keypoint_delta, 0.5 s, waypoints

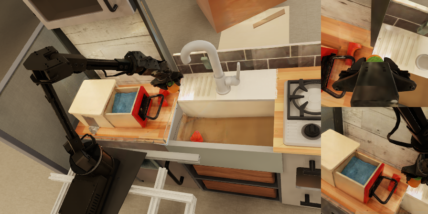R -201 609 573, 2 92 39, 100 -4 4, 35. Camera 838, -29 75 60, 93 36 0

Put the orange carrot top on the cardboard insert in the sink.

R538562460516507480490512465
